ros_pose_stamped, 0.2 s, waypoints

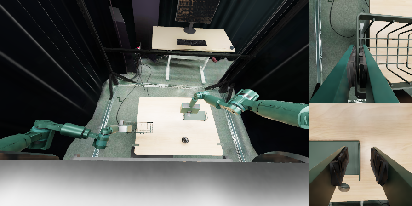R 452 -319 94, -9 -1 -100, 5 100 -1, 34. L 297 223 180, 34 -9 -94, -1 -100 9, 6. Base. Camera 60 1 1027, 48 -2 -88, 1 -100 2
right_pose: {position: {x: 0.4516, y: -0.3187, z: 0.0937}, orientation: {x: -0.024, y: -0.999, z: 0.004, w: 0.043}}
right_gripper: {position: 0.0336}
left_pose: {position: {x: 0.2967, y: 0.2233, z: 0.1798}, orientation: {x: 0.984, y: 0.003, z: 0.170, w: 0.046}}
left_gripper: {position: 0.0062}
base: {forward: 0.0000, left: 0.0000, turn_left: 0.000}

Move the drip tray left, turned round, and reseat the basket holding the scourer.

right_pose: {position: {x: 0.4496, y: -0.3194, z: 0.0861}, orientation: {x: -0.025, y: -0.999, z: 0.003, w: 0.041}}
right_gripper: {position: 0.0339}
left_pose: {position: {x: 0.2966, y: 0.2230, z: 0.1794}, orientation: {x: 0.984, y: 0.003, z: 0.170, w: 0.046}}
left_gripper: {position: 0.0000}
base: {forward: -0.0001, left: -0.0001, turn_left: -0.001}
